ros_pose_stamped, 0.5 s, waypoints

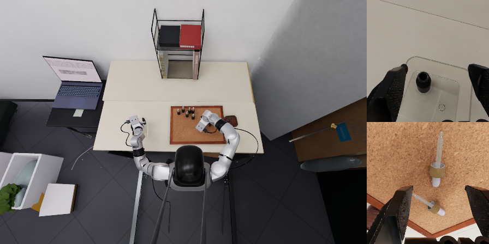R 341 -121 68, 9 -8 -99, 63 78 -1, 56. L 341 349 100, 79 29 -54, 37 -93 3, 64. Camera -28 23 1045, 36 2 -93, 1 -100 -1
right_pose: {position: {x: 0.3405, y: -0.1211, z: 0.0678}, orientation: {x: 0.334, y: 0.941, z: -0.023, w: 0.056}}
right_gripper: {position: 0.0565}
left_pose: {position: {x: 0.3409, y: 0.3492, z: 0.0998}, orientation: {x: -0.861, y: -0.170, z: -0.474, w: 0.077}}
left_gripper: {position: 0.0643}

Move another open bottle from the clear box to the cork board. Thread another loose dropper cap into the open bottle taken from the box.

right_pose: {position: {x: 0.3435, y: -0.1222, z: 0.0697}, orientation: {x: 0.350, y: 0.935, z: -0.019, w: 0.049}}
right_gripper: {position: 0.0574}
left_pose: {position: {x: 0.3357, y: 0.3622, z: 0.0963}, orientation: {x: -0.860, y: -0.186, z: -0.465, w: 0.097}}
left_gripper: {position: 0.0654}
